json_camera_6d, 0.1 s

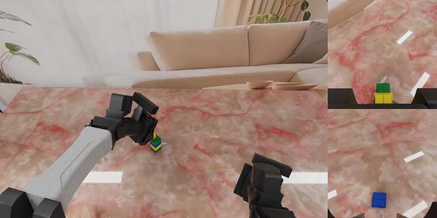R 285 265 634, 36 -4 93, 88 33 -33, 56. L -59 99 707, 55 6 83, 69 52 -49, 28. Camera 709, 0 -68 -73
{"right": {"position": [0.285, 0.265, 0.634], "rotation": [0.295, -0.943, -0.155, 0.885, 0.331, -0.329], "gripper": 0.056}, "left": {"position": [-0.059, 0.099, 0.707], "rotation": [0.468, -0.850, -0.242, 0.694, 0.523, -0.495], "gripper": 0.028}}

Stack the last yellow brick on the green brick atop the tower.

{"right": {"position": [0.288, 0.253, 0.639], "rotation": [0.304, -0.935, -0.182, 0.877, 0.350, -0.329], "gripper": 0.056}, "left": {"position": [-0.054, 0.089, 0.705], "rotation": [0.462, -0.850, -0.253, 0.695, 0.524, -0.493], "gripper": 0.017}}
